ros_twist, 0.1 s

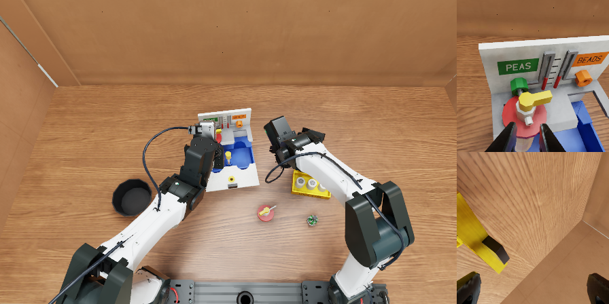R 394 -210 151, 45 -64 -62, 71 -17 69, 79. L 391 109 207, 87 -13 -47, -10 -99 8, 18. Camera -18 47 923, 46 1 -89, 1 -100 -1

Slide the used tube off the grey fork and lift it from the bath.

right_twist: {linear: {x: 0.000, y: 0.000, z: 0.000}, angular: {x: -0.01, y: 0.01, z: -0.03}}
right_gripper: {position: 0.079}
left_twist: {linear: {x: -0.022, y: 0.046, z: -0.119}, angular: {x: -0.08, y: -0.50, z: -0.38}}
left_gripper: {position: 0.040}
